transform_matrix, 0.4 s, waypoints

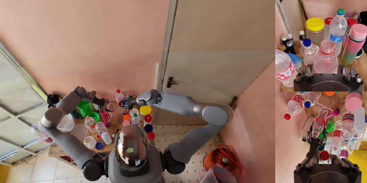R 403 73 435, 29 72 -63, -95 16 -25, 28. L 496 166 217, -14 -69 -71, -98 20 0, 58. Camera -157 -23 1407, 56 -3 -83, -9 -100 -2
right matrix: 0.084 -0.955 0.285 0.403 -0.673 0.156 0.723 0.073 -0.735 -0.253 -0.629 0.435; gripper: 0.028
left matrix: -0.141 -0.980 -0.138 0.496 -0.694 0.197 -0.692 0.166 0.706 -0.002 -0.708 0.217; gripper: 0.058

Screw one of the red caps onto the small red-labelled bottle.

right matrix: 0.151 -0.924 0.352 0.404 -0.753 0.123 0.647 0.072 -0.641 -0.363 -0.677 0.437; gripper: 0.012
left matrix: -0.142 -0.980 -0.138 0.495 -0.694 0.198 -0.692 0.165 0.706 -0.002 -0.708 0.266; gripper: 0.043
